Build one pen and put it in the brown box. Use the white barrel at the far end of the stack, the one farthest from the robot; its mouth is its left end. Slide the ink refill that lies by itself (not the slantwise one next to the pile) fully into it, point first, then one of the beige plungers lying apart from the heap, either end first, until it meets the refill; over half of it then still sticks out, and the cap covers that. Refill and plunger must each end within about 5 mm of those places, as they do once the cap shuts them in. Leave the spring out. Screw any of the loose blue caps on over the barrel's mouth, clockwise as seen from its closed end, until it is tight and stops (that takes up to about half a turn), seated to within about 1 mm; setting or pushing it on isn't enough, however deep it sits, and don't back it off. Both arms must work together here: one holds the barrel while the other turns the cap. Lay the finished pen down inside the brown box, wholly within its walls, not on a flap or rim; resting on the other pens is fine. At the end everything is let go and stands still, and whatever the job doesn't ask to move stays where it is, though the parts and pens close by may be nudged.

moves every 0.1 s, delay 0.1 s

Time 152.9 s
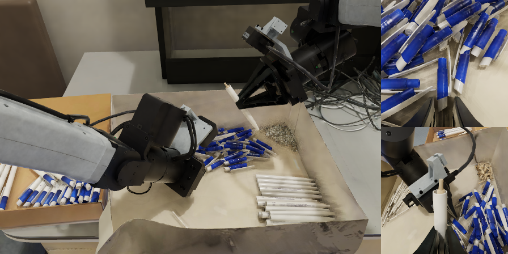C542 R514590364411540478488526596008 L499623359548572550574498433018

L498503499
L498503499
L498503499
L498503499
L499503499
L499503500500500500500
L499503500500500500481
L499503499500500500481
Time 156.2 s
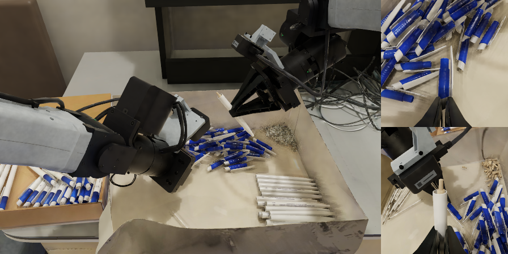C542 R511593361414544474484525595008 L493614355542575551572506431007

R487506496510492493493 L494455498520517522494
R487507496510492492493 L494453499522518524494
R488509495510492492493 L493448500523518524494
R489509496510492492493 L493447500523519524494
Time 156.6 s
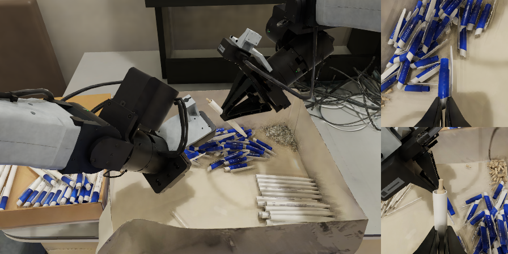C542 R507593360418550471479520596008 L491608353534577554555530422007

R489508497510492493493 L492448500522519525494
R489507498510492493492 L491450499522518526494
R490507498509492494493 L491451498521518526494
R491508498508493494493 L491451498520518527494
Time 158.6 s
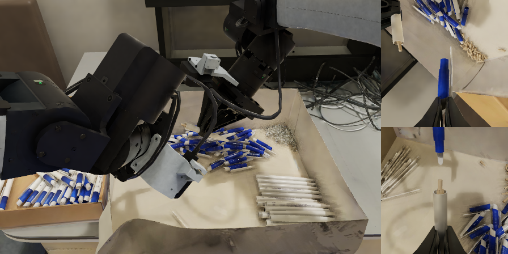C542 R498598355434567468462507592008 L481585344502564577438561451006

R499502500503498498493 L509476506506501494494
R498502500503498498493 L508477505505501495494
R498502500502498498493 L508478505505501495494
R498502500502498498493 L508478504505501495494
R498502500503498498493 L508478504505501495494
R498502500503498498493 L508478504505501495494
R498502500502498498492 L508478504505501495494
R498502500502498499493 L507478504505501495494
R498502500502498499493 L508478504505501495494
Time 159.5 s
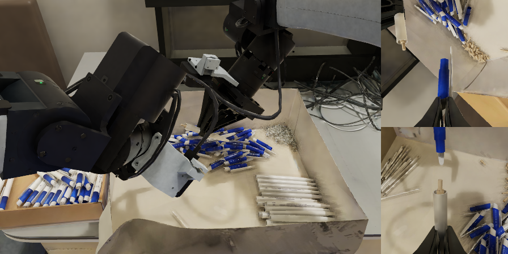C542 R498598355434568468462507592008 L481584345503563578438562452006

R498502500502498499493 L507480504505501495494
R498502500502498499493 L506482503504501496494
R498502500502498499493 L505483502504501496494
R498501501502498498493 L505483502504501496494
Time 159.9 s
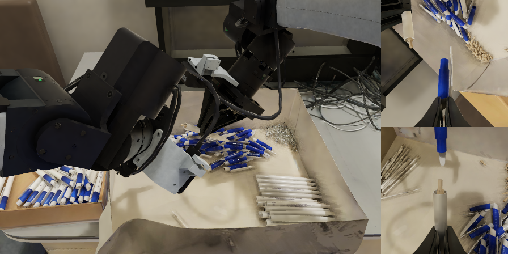C542 R498598355434568468462507592008 L482583345504562578439563453006

L505483502504501496494
L505483502504501496494
L505483502503501497494
L504484501503501497494
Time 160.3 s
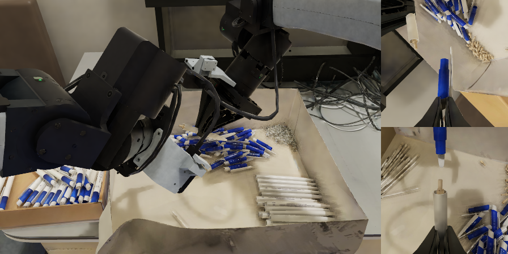C542 R497598355435569468461506592008 L482583345504562578439564453006

L504485501503501497494
L503488500503501497494
L503488500502501497494
L503488500502500497494
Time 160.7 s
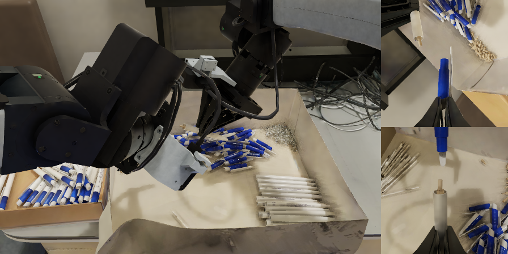C542 R497598355436570468460506592008 L483582346505561579439564454006

L502489500502500497494
L502488500502500497494
L502488500502500497494
L502489500502500497494
L502489500502500497494
L502488500502500497494
L502489500502500497494
L502482500503500496494
L503476500505500495494
L503479500504500495494
L502483500503500496494
L501483500503500496494
L501483500503500496494
L501487500503500497494
L501490500502500498494
L501490500
L501490500502500498494
L501490500502500498494
L501490500502500498494
L501490500
L501490500
L500491500
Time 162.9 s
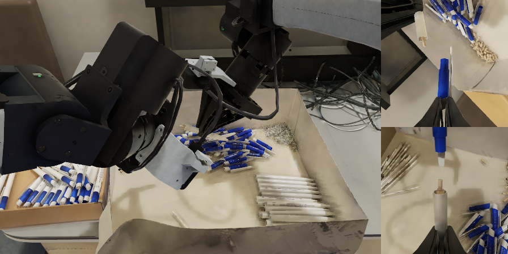C542 R497598355436570468460506592008 L483581346505561579439565454006

L500492500
L499495500
L500497500
hold
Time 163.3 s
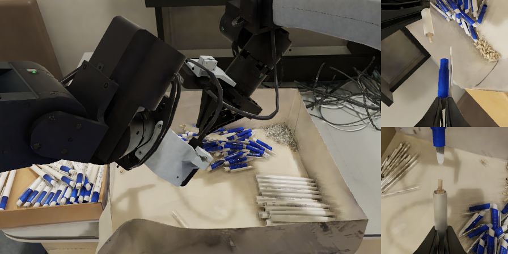C542 R497598355436570468460506592008 L484579346506560580440566455006

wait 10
R497497498499500503493 L502499501501502500494
R494494496498500506493 L505497502502503499494
R493492495497500507493 L506496503502503499494
R493491494496500508493 L507496503502503498494
R494491493496500507493 L506498502501503498494
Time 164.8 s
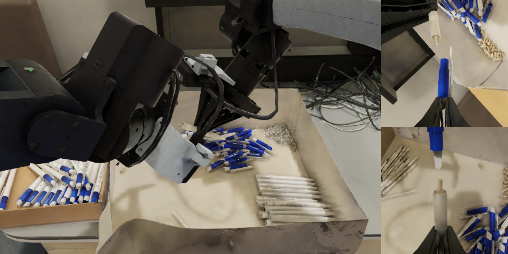C542 R496597355434568468460505592008 L484578346507558581441568457006

R495492493496500506493 L506498502501503498494
R497495494497500504492 L505499502501502498494
R500497496498500502493 L504499502
R500498496 L503500501
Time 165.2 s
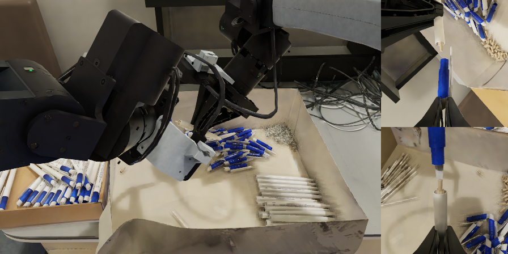C542 R495596355431564467460505592008 L485577346508557582441569458006

R500498496 L503501501
R500498496 L503501501
R500498496 L503501501
R500498496 L503501501
R500498496 L503501500
R501498496 L503501500
R500498497 L502501500
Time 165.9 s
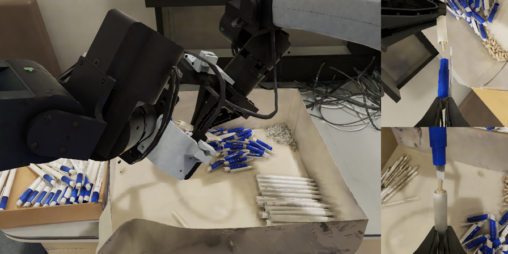C542 R495596354431564466460506591008 L485577347508557582441569458006

R500496498 L502502500
R500495499 L502502500
R500495500 L502502500
R500495500 L502502500
R500495500 L502502500
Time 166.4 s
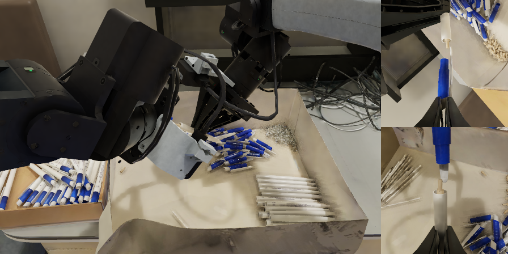C542 R495597354431564465460507591008 L485576347509557582442570458006

R500495500 L501502500
R500495500 L501502500
R500495500 L501502500
R500497500500501500493 L500501500500503503494
R499499500498502500493 L499501500501505508494
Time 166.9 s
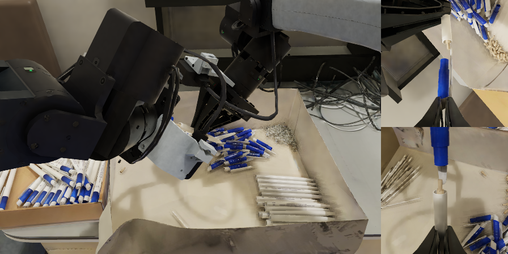C542 R495597354431564465460507591008 L485576347509557582441570459006

R498498499497502500493 L499501500501505508494
R497496498496502501493 L499501500501505507494
R497495498496502502493 L499501500500503504494
R496495498497501503493 L499502500500502503494
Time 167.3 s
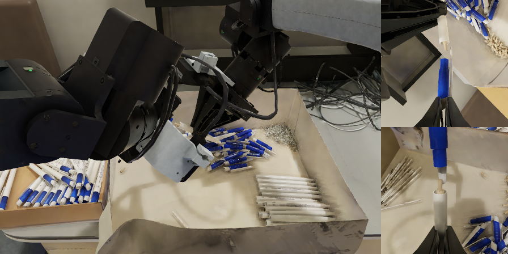C542 R494596354430563465461508592008 L486576346509556582435566462006

R497496498498501502493 L499503500
R498498499 L499503500
L499503500
L499503500
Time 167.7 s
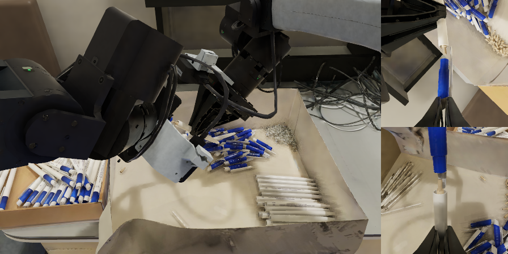C542 R494596353429561464461508592008 L486576346510556582434565463006

L499503500
L499503500
L500503500
L500503499
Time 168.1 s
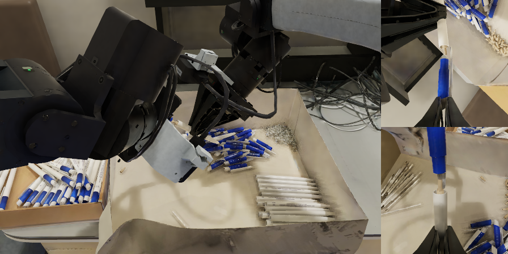C542 R494596353429560464461508592008 L486576346510556582434565463006

L500503499
L500503499
L499503500
L499503500
L499503499
L500503499
L500503499
R499497499499500501493 L500503499
R498496499499500502493 L500503499499501501494
R497494498498500503492 L500502500500502503494
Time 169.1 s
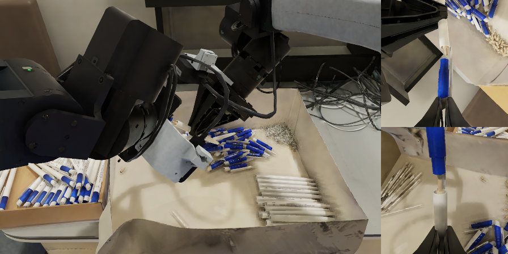C542 R493596353428560464462509592008 L486576346510556582434565463006

R497494498497501503492 L500501500500502504494
R497493498496501503493 L501501501501503504494
R496493498496502503493 L501500501501503504494
R497494498497501502493 L500501501501502503494
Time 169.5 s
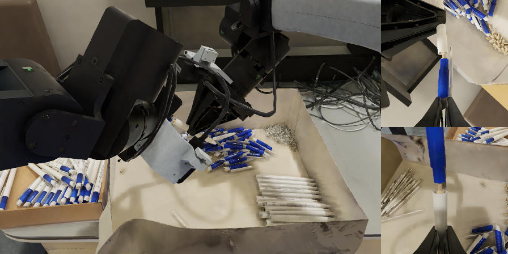C542 R492594353426557463462510592008 L486576347510556582431564465006

R498496499
R499497499 L500502500
R500498500 L499503500
R500498500 L499503500
